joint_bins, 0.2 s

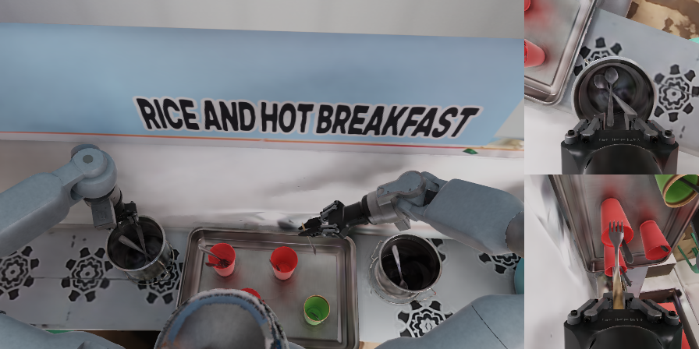R joints -110 -47 40 109 -92 -17 46, 372 -113 253, -6 80 -60, -99 4 16, 15. L joints 119 19 -74 -113 1 -30 76, 381 331 199, 0 0 -100, -34 94 1, 31. Camera -30 -46 1232, 49 3 -87, 4 -100 -1

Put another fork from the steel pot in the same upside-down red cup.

112 129 140 132 135 118 112 0 128 128 128 128 128 128 128 77
